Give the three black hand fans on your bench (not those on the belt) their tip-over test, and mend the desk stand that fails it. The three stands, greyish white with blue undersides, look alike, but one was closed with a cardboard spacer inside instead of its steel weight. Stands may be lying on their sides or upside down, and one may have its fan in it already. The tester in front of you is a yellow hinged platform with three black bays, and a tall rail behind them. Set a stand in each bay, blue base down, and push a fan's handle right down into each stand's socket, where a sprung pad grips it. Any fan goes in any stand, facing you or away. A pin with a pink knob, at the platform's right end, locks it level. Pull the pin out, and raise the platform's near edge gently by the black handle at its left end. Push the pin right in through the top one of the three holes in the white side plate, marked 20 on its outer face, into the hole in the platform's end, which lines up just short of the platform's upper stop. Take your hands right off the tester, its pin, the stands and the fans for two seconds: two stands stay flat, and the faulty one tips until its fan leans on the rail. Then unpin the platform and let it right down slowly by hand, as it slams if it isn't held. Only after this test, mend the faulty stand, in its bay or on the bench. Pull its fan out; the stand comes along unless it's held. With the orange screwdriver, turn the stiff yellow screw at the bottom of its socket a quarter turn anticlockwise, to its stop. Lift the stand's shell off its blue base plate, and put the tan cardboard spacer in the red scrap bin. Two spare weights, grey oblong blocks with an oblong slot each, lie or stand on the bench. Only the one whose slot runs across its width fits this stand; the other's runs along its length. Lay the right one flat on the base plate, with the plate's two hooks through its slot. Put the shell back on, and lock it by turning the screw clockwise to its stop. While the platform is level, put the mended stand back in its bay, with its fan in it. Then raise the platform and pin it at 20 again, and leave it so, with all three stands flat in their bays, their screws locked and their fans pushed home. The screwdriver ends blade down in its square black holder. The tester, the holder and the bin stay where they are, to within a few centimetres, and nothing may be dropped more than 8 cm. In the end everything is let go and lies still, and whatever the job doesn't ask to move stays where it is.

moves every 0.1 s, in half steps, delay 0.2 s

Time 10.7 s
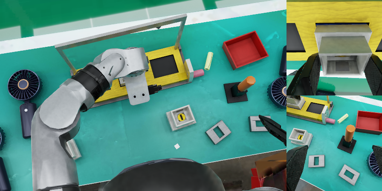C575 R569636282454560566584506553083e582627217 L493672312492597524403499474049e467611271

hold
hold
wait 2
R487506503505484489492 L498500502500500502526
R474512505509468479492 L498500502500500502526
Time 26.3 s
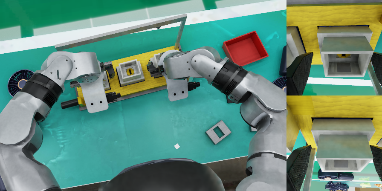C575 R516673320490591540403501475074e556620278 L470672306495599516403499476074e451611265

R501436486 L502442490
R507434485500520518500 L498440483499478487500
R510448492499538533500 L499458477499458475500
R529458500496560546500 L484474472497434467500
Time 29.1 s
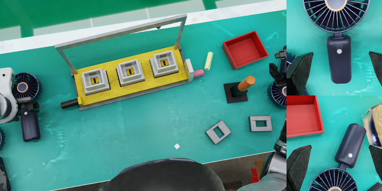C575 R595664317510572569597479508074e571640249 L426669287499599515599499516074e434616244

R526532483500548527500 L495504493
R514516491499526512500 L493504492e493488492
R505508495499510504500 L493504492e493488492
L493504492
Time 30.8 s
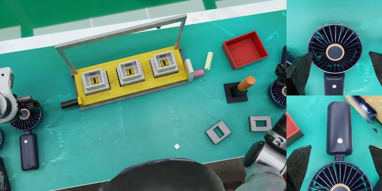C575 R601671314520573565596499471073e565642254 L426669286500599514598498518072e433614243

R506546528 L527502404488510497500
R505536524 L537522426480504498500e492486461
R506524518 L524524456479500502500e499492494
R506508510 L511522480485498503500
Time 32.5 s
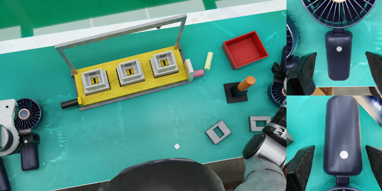C575 R602680319520573565596498473065e564640257 L428672267500600504599499514064e429611230

R502498500500502500460 L494512490
R500498500500502500460 L492520488495498503500
R502492502500500500460 L492538488
R501484504502500498460 L490552488
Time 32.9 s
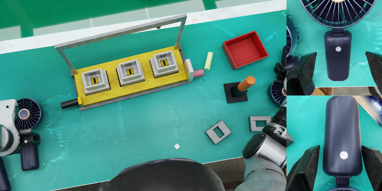C575 R602680319520573565596498472046e564640257 L429672267501600504599499514064e429611230

R501470504502498498460 L488546489
R501458504502498498460 L488534491
R500456502 L488518489
R502454502 L490510488
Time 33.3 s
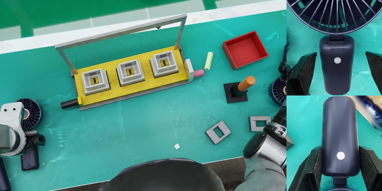C575 R603677320521573566596499471040e565640257 L429679267501600503599499515064e430615231

R499458506497484477490 L490506488
R492466508494466460490 L490504488
R482466515492450443490 L490504488
R474460523492442435490 L492504488
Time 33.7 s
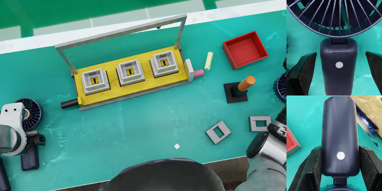C575 R602671320521572566597494476040e566639257 L429680267500600503599499515064e430616231

R465456529493438431490 L492504488
R458456532493436429490 L492504488e498488498
R452456532495436431490 L492504490e498488498
R448458530495436431490 L494502490
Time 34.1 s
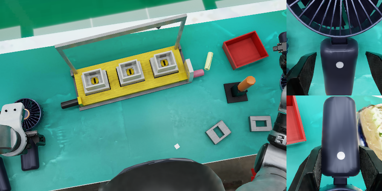C575 R598665323522568570591459511040e569639252 L428680267500600503599500515064e430616231

R443458528494436433490 L496504489
R439458526497436432490 L496502489
R434460522496436434490 L494502490
R431462518496436434490 L494502490
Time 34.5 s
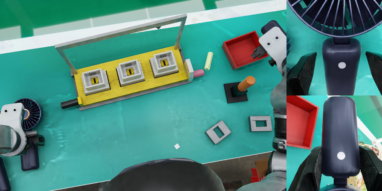C575 R588658329519562576558431543040e574637250 L428681267499600503599500515064e430615231

R428462511498436436490 L494502490
R425466506498436436490 L492502490
R419468497499436438490 L494502490
R412472491501434439490e525458508 L492502490
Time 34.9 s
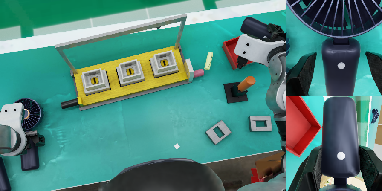C575 R576652331509559580507420559040e578632250 L428681267500600503599500515064e430615231

R405468483503434441490e523456509 L492502490
R402470479505434442490 L492502490
R394474471504432444490 L492502490
R393474466506432444490 L492502490
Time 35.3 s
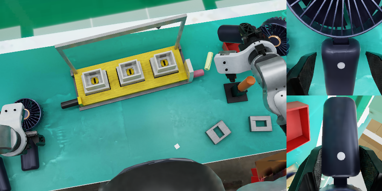C575 R559649329496560580454428552040e582624252 L428681267500600503599500515064e430615231

R388472467510432443490 L494502490
R384474466514434444490 L497502493
R389478474519436441490
R392482480523438442490
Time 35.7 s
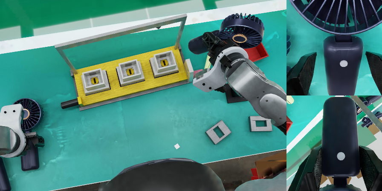C575 R539644323481561577417449520040e582619258 L428681266499600502599500515064e430614231

R416484490524448448490
R442488495522458454490
R475500503514478472490
R492510508509494488490
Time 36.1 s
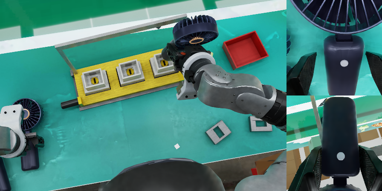C575 R520641318471560575404479480040e576618267 L428681266499600502599501515064e430614231

R501508513506502499490
R501502513505504503490
R503494515507504506490
R501492515507504506490
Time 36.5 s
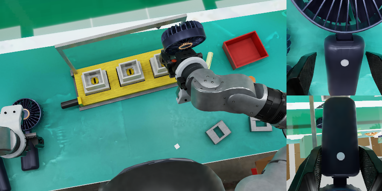C575 R518645317471561574405489472040e574618269 L427681266499600502599501515064e430614231

R499488514507504506490
R499486514505504503490
R499486514505504505490
R499486514505504505490
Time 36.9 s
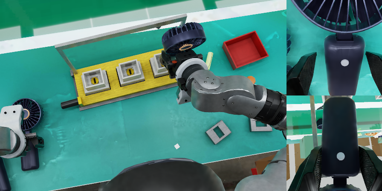C575 R518646317471561574405489472040e574619268 L427681266499600502599501515064e430614231

R499484514505504505490
R499484514505504505490
R499484512505504505490
R499484512505504505490
R499484512505504505490
R499484512505504505490
R499484512505504505490
R499484512505504503490
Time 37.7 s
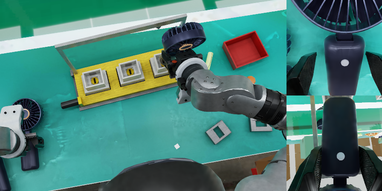C575 R518646318471561574405489472040e574619268 L427681266499600502599501515064e430614231

R500488508
R501492506
R501494504
R501494504
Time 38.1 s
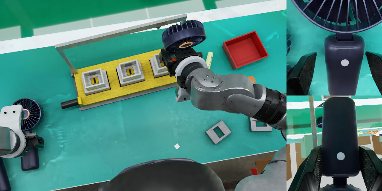C575 R518645318471560575404488473040e574619268 L427681266499600502599501515064e430614231

R501494504
R499494504
R499494504
R499494504
R499494504
R499494504
R499494504
R499496504
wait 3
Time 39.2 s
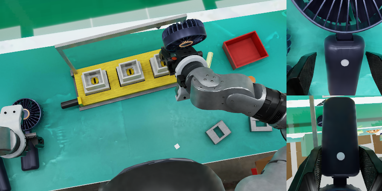C575 R518644319472559576404488473040e574619269 L427681266499600502599501515064e430614231

hold
R498506502
R494512501
R494518499
R497524497
R500524498
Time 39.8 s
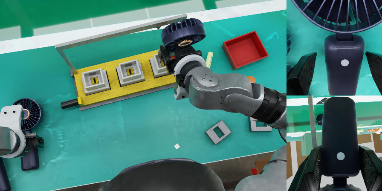C575 R517645320472558576404488474040e573620269 L427681266499600502599501515064e430614231

R500522498
R501516496
R501510496
R499508496
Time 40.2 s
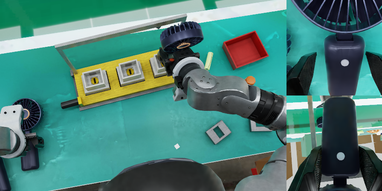C575 R517647320472558576404488474040e573621268 L427681266499600502599501515064e430614231

R499508496
R501512496
R501518496
R499520496
R499522496
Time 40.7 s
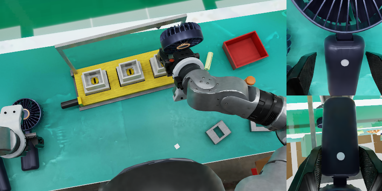C575 R517648320472558577404488474040e573622268 L427681266499600502599501515064e430614231

R499518496
R501514494
R506510491
R511508488
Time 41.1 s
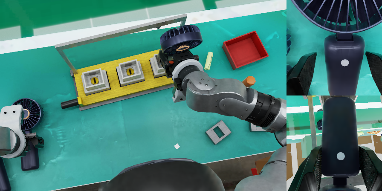C575 R517650320472558577404488474040e573623267 L427681266499600502599501515064e430614231

R513504487
R513502488
R504504493495500493490
R497508497491502486490
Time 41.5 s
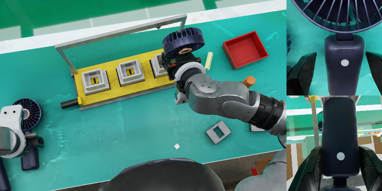C575 R519651318472558576404488474040e573623267 L427681266499600502599501515064e430614231

R487512501486502481490
R487522501482502478490
R487524501482500480490
R491522502483500484490
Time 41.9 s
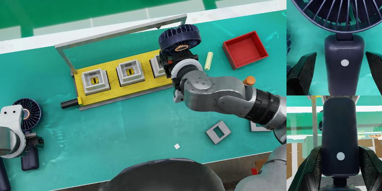C575 R517650320477562575403494474040e571622269 L427681266499600502599501515064e430614231

R496520501484500490490
R496516499487500495490
R499516496489498495490
R500516492493498496490
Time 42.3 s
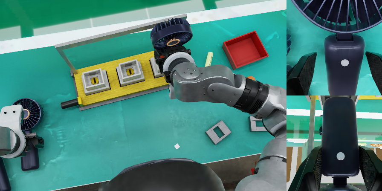C575 R515651321482568571403500475040e566620274 L427681266499600502599501515064e430614231

R502516490493498496490
R502516490495498497490
R500516490494498499490
R502516490495498497490
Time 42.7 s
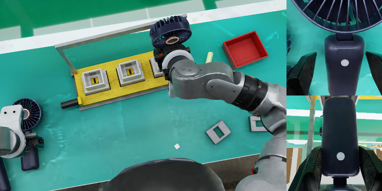C575 R515651322482569570403500475040e565620274 L427681266499600502599501515064e430614231

R502516490493498496490
R502516490493498496490
R502516490495498497490
R502516490494498499490
R502516490494498499490
R502516490495500497490
R502516490495500497490
R503506488495498497490
R501496488492498498490
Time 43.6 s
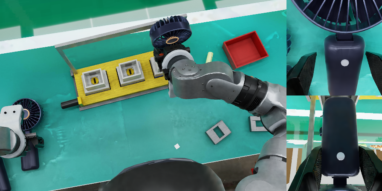C575 R515651322482569570403500476040e565620274 L427681266499600502599501515064e430614231

R500484490494498499490
R499476494
R503478495503498507490
R506488493506498511490
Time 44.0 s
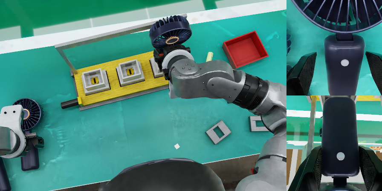C575 R515650321483570569403501475040e566619274 L427681266499600502599501515064e430614231

R508492493509498516490
R505490495513498517490
R507488497514498519490
R505488495514498519490
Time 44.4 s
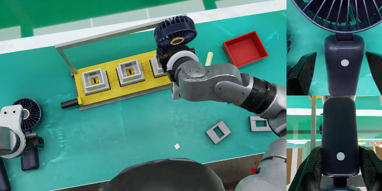C575 R517648320479567571403495475040e569619272 L427681266499600502599501515064e430614231

R502488498512498513490
R498490500507498506490
R498496500
hold
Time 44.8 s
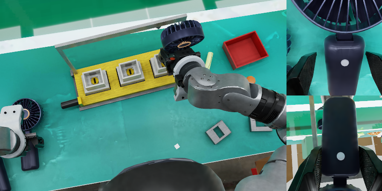C575 R518647320472560575404488474040e572621269 L427681266499600502599501515064e430614231

hold
hold
hold
R501504496
R501506496
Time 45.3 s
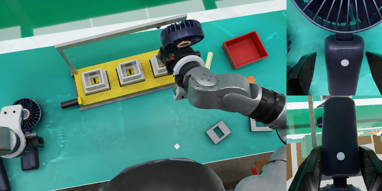C575 R517646320472559576404488474040e573621269 L427681266499600502599501515064e430614231

R499510496
R498514498
R498512498
R498508498
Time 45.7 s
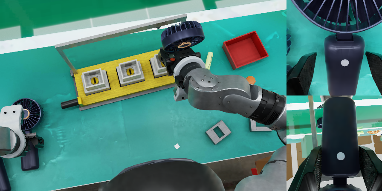C575 R518647319472559576404488474040e573621268 L427681266499600502599501515064e430614231

R500506500
R500506498
R500510498
R500514498
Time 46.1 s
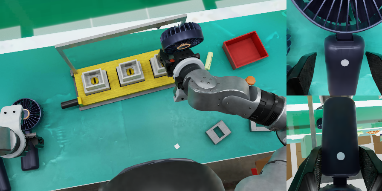C575 R517648319472559576404488474040e573622268 L427681266499600502599501515064e430614231

R498518500
R498520500
R498516498
R500512498
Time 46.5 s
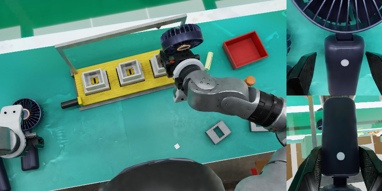C575 R517650319472559576404488474040e573622268 L427681266499600502599501515064e430614231

R505508495
R510506492
R513504488
R513500488
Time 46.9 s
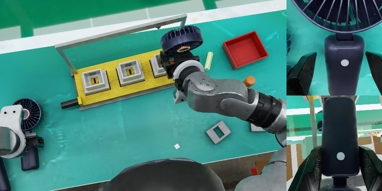C575 R518651319472559576404488474040e573623267 L427681266499600502599501515064e430614231

R505504495497502493490
R496506501493502484490
R487512505488502479490
R487518503484502478490
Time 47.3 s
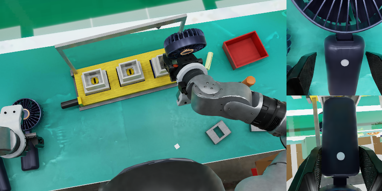C575 R519651318472559576404489473040e574622266 L427681266499600502599501515064e430614231

R489522504482502482490
R489520506481502486490
R493516505484500490490
R496516501487500493490
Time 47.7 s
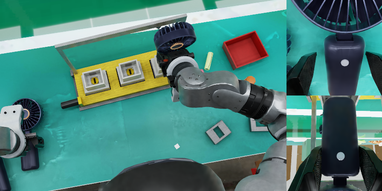C575 R516651320480566573403498475040e568621272 L427681266499600502599501515064e430614231

R499516496491500496490
R500516492493500496490
R498516489492498498490
R498516489492498498490
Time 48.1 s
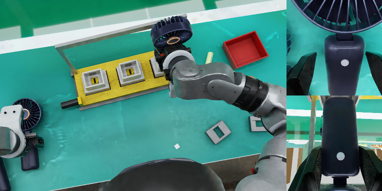C575 R516651322482568571403500476040e566620274 L427681266499600502599501515064e430614231

R500516490492498498490
R500516490493498496490
R500516490493498496490
R500516490493498496490
R500516490492498498490
R500516490492498498490
R500516490493498496490
R500516490493498496490
R502516490493498496490
R503524486489498495490
R504530480485498495490
R507538477483498492490
R508544473481498492490
R508552473481498492490
R506560473483496492490
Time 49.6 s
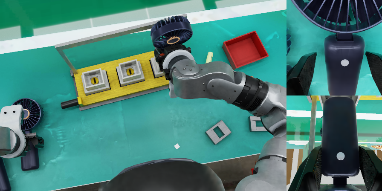C575 R516651322483569570403500476040e566620274 L427681266499600502599501515064e430614231

R506566475483498494490
R506574475483496492490
R506572471481496492490
R506570464478494489490
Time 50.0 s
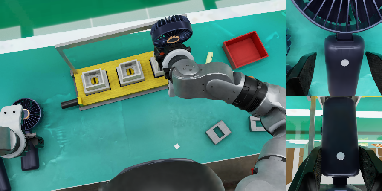C575 R515651323482567572403499477040e565620274 L427681266499600502599501515064e430614231

R507568459476494489490
R509566459476494489490
R505544468483494492490
R500522480491494494490
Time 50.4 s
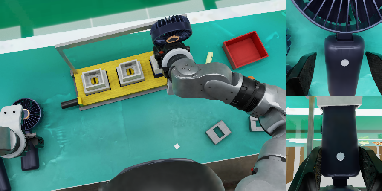C575 R515652324482566573402498478040e565621274 L427681266499600502599501515064e430614231

R503524478489496494490
R503530478487496493490
R503532478487496495490
R503532478487496495490
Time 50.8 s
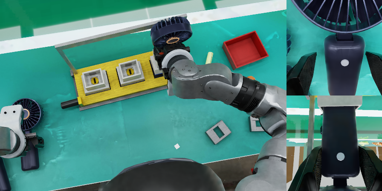C575 R515652324482566573403499477040e565621274 L427681266499600502599501515064e430614231

R503532478487496495490
R503532478487496495490
R502532480487496495490
R502532480487496495490
R504532480487496495490
R504532480487498495490
R502532480487498495490
R502532480487498495490
R502532480487496495490
R507538469479496491490
R511544459472496488490
R509552459474496490490
